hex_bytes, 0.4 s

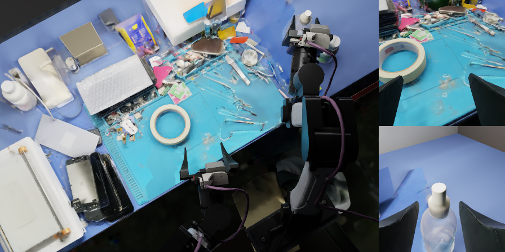R 286 1183 508, 12 -8 99, 99 -1 -12, 52. L 36 1241 196, -14 1 99, 99 1 14, 86. Camera 1306, 0 98 20, 100 0 0

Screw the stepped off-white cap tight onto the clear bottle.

8658016DA8007F67FF650800800800800800800002
